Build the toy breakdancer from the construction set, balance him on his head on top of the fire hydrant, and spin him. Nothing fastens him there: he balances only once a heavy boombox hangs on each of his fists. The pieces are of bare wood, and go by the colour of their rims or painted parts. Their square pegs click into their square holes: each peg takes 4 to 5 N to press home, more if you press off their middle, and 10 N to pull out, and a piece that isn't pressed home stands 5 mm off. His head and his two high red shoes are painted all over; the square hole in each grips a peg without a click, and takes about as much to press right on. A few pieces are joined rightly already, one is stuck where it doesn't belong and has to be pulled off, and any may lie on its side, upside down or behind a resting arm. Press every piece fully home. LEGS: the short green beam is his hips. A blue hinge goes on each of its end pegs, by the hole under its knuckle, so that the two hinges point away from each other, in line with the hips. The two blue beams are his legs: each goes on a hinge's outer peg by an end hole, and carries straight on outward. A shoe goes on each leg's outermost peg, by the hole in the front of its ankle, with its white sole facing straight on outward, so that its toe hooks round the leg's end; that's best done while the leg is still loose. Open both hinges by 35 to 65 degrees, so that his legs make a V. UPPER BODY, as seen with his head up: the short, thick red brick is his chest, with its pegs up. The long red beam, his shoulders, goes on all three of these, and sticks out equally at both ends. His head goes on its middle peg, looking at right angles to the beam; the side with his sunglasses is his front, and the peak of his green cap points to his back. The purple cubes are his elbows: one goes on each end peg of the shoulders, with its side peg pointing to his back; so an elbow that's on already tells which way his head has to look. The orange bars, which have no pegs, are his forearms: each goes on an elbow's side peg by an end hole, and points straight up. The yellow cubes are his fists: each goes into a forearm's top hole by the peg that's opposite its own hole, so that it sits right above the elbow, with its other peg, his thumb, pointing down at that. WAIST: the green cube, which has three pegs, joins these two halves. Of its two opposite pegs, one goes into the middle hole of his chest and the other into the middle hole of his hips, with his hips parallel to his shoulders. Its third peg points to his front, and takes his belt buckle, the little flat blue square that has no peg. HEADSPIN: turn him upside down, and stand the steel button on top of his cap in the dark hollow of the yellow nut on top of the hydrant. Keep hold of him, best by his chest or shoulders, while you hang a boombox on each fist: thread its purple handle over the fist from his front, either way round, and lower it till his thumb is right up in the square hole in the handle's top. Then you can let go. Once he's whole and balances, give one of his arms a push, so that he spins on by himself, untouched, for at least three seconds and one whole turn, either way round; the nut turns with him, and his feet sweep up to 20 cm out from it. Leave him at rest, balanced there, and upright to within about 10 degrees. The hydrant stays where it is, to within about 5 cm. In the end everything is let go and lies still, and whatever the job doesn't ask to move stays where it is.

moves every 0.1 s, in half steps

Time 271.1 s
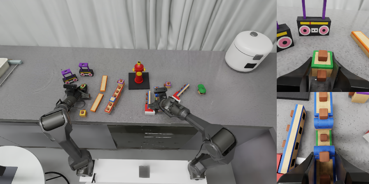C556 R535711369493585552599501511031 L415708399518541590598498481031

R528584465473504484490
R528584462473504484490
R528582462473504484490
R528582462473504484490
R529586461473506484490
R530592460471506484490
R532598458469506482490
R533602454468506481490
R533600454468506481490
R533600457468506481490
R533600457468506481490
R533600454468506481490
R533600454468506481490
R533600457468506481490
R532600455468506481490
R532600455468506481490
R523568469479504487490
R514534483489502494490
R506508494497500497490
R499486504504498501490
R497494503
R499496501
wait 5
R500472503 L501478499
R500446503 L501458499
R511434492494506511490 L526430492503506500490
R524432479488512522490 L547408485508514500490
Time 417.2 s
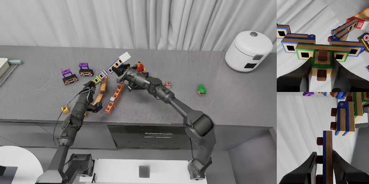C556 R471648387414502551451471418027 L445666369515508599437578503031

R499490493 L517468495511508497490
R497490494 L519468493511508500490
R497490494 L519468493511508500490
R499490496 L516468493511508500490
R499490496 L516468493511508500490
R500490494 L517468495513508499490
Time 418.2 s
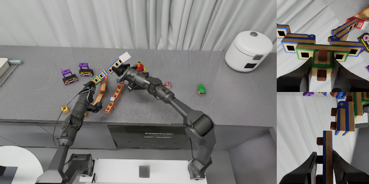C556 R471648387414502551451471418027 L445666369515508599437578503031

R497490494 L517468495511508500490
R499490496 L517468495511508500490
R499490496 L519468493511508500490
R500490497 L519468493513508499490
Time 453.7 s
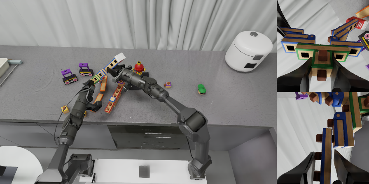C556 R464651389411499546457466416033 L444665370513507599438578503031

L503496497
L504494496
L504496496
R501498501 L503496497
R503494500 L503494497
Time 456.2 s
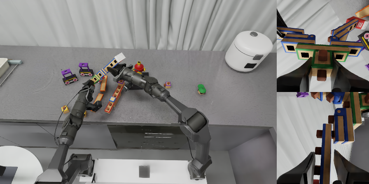C556 R466650389411499546456468416033 L444665370513507599438578502031

L506496497
L506496497
L506494497
L506496497
L506494497
L506494497
L506494497
L506494497
L506496497
L506496497
R497502500500502500466 L506496497
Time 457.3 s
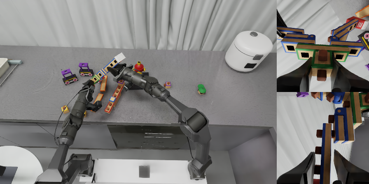C556 R466650389411499546456468416030 L444665370513507599438578502031

R499500501500502500466 L506496497
R499500499500500500474 L506496497
R499500499500500500474 L506496497
R499500499500500500474 L506496497
L506496497
L506496497
L506496497
L506496497
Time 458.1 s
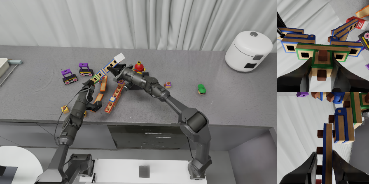C556 R466650389411499546456468416026 L444665370513507599438578503031

L504496499
L504498499
L504498499
L504498499
L504498499
L504498499
L504498499
L504498499
L504498499
L504498499
L504498499
L504498499
L504498499
L503498500
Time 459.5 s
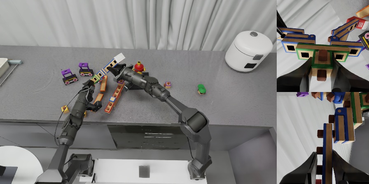C556 R466650389411499546456468416026 L444665369513506599438578503031

hold
L503498500
hold
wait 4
R483482486503494500490 L504506501497502503490
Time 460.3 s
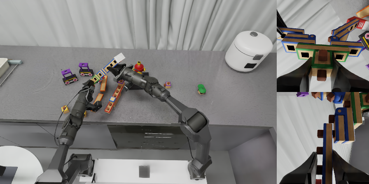C556 R466650389411499546456468416026 L444665369513506599438578503031

R469468474506486500490 L503514503494502503490
R471466473507486502490 L503514503494502503490
R468460461506484506490 L506518506496502504490
R468452450506482509490 L508520506494504506490
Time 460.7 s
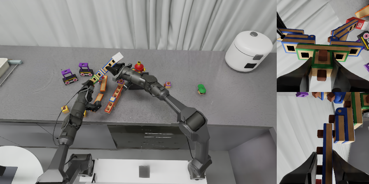C556 R464649389411500545457471415026 L443665369512507599439579502031

R466448441505480511490 L510524507493504507490
R464446437504480513490 L510528507491504508490
R463446433504478513490 L513530507491504508490
R462444431504478513490 L513530507491504508490
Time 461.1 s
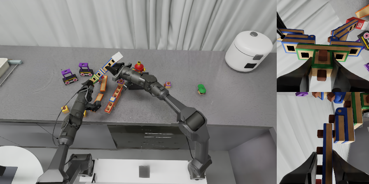C556 R464649389410500545457471414026 L443665369512507599439579502031

R462444431504478513490 L513530507491504508490
R463446430504478513490 L513530507491504508490
R460442427503476514490 L513534507490504510490
R458440421504476516490 L514536509489504508490
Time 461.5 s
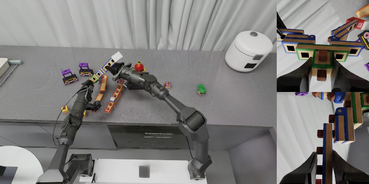C556 R464649389410500544457471414026 L443665369512507599439579502031

R456438417504474516490 L514538509489506508490
R455434413504472516490 L514540509487506510490
R455434413504472516490 L514540509487504510490
R455434413504472516490 L514538509488504511490
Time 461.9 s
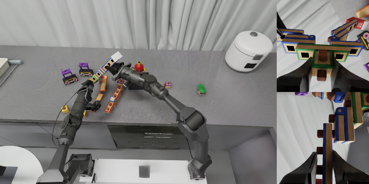C556 R463648389410500544458472414026 L443665369512507599440580502031

R456434412504472516490 L514538509488506511490
R456434412503472517490 L515540510488506511490
R456436412503472517490 L515540510488506511490
R456436412504472516490 L514538509490506513490
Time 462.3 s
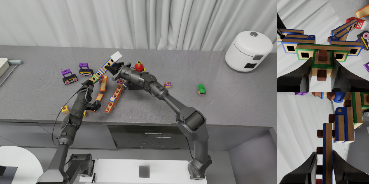C556 R463648389410500544458472414026 L443665369512507599440580501031

R458436413504472516490 L515538507491506511490
R458436413504472516490 L514538509490506510490
R458436413504472516490 L515540510488506511490
R458438413504472516490 L515540510488506511490
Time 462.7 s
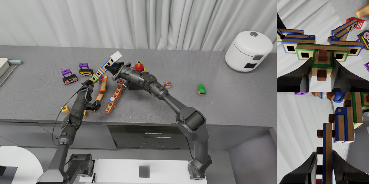C556 R463648389410499544458472414026 L443664369512507599440580502031

R456438412504472516490 L514540509488506511490
R469454433501480513490 L514530506493506510490
R477466447500484508490 L514522503494506508490
R480472456498486507490 L514520503496506510490
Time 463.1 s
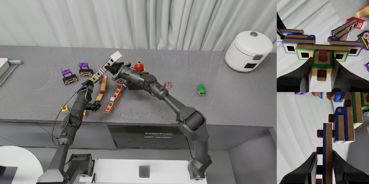C556 R463648389410499544458472414026 L443664369512507599440580502031

R471462444497480506490 L513526507496506513490
R464454434497476506490 L514528509495508515490
R463450433499476504490 L513528510495508515490
R464454434500476506490 L514532509493508515490
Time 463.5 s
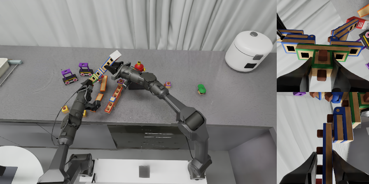C556 R463647389410501543459471414026 L442663370513505599440580504031

R464462437501478507490 L514534509493506515490
R469464439501482513490 L515538507488504511490
R470464437503484517490 L515538507487504510490
R473466437502484520490 L517540506486502505490
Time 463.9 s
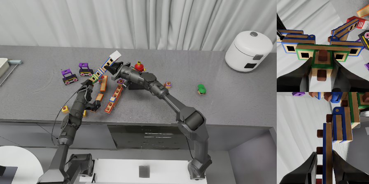C556 R463648389409500542459470414026 L443664369512506599440580502031

R474464436505486523490 L518538505486502503490
R473458434505484520490 L518534505487502504490
R470452434505484517490 L515530505490504504490
R467446434504480510490 L514524506493506507490
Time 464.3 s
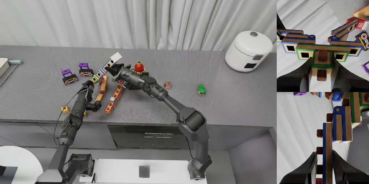C556 R463650389411497545458470414026 L443666369511509599440580500031

R467446434501478504490 L513522507497508511490
R467444434503478506490 L513522507497508511490
R467448434503478509490 L513524507496506510490
R466452433503478509490 L513530507493506510490
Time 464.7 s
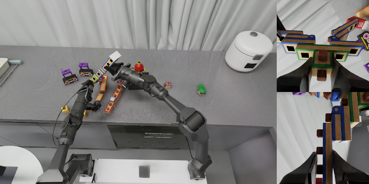C556 R463648388410499544458470414026 L443665370512507599440580502031

R465452429503476511490 L513534507491506511490
R460448424503474511490 L514536509490506513490
R459448420504474513490 L514538509490504513490
R459446420503474514490 L513538510490504513490
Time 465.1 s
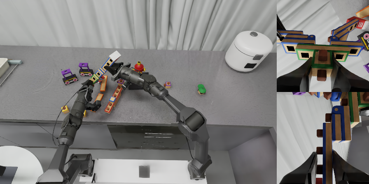C556 R463647388410499544458470414026 L443664370512507599441580502031

R459448420503474514490 L514538509490506513490
R459448420501474513490 L514540509490506513490
R459450420501474513490 L513540507490506513490
R459450420501474513490 L514540509488506514490
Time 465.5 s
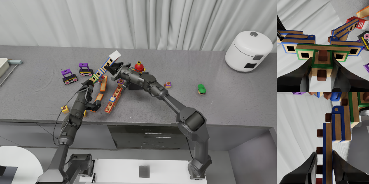C556 R463647388410499544458470414026 L443664370512507599441581502031

R459450420501474513490 L514540509488506514490
R459450420501474513490 L513538507490506513490
R459448420503474514490 L513538507490506513490
R459448420503474514490 L514538509490504513490
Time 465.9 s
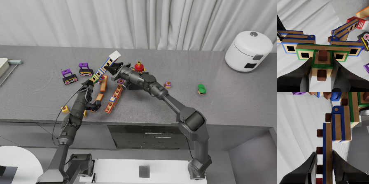C556 R463647388410499544458470414026 L443664370512507599441581502031

R459448420504474513490 L514538509490504513490
R459448420504474513490 L514538509490506515490
R459450420501474513490 L514540509488506514490
R459450420501474513490 L514540509490506513490
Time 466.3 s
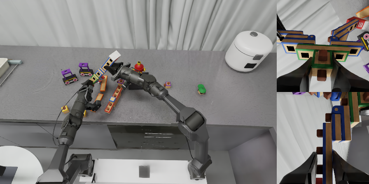C556 R463647388410499544458470414026 L443664370512507599441581502031

R460448419501474513490 L514538509490506513490
R460448419501474513490 L514538509490506515490
R466456430503476511490 L513534507491506514490
R471462441501480510490 L513530507493506513490
R481472457501486507490 L513522504494506511490
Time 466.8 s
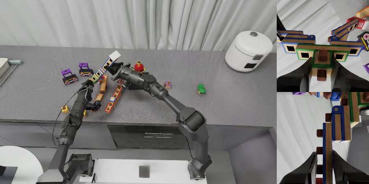C556 R463647388410499544458470414026 L443665370512507599441581502031

R489480469501490504490 L511516503497504511490
R493486479500492503490 L513512502498504510490
R493484479501492504490 L513514502497504511490
R497490486501494501490 L513512502498504510490
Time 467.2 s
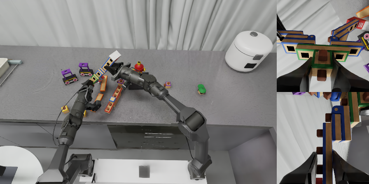C556 R463647388410499544459470414026 L443664370512507599440580502031

R500494492501498501490 L511508500498504510490
R501496496500500500490 L511506500500504508490
R504500501 L510504499500504508490
R507502504500502500490 L510502499500504508490
